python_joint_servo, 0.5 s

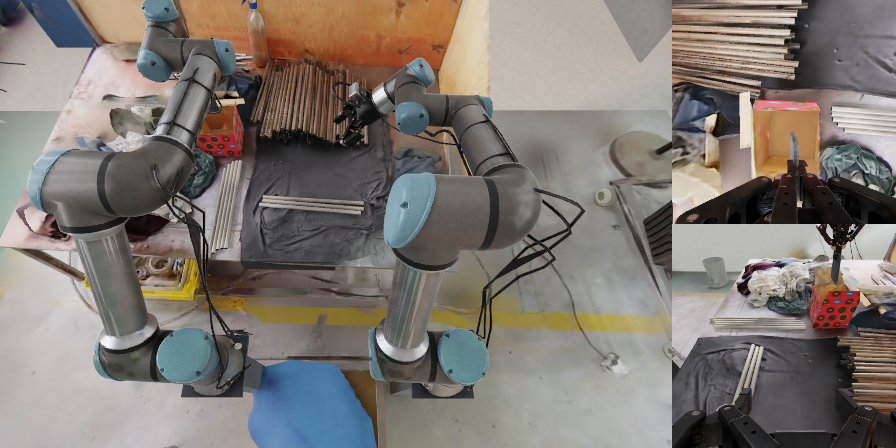R joints 87 -68 90 -108 -45 85, 630 -19 233, 0 71 -71, 100 0 0, 86. L joints 87 -54 59 -102 -89 -97, 778 402 239, 12 1 -99, -99 -6 -13, 4. Camera -108 -29 1061, 46 1 -89, 0 -100 -1
right.servo_j([1.510, -1.184, 1.565, -1.887, -0.791, 1.486])
right.gripper.move(0.086)
left.servo_j([1.514, -0.946, 1.035, -1.784, -1.552, -1.685])
left.gripper.move(0.004)

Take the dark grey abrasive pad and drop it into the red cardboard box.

right.gripper.move(0.087)
left.servo_j([1.513, -0.865, 1.246, -2.076, -1.551, -1.694])
left.gripper.move(0.000)
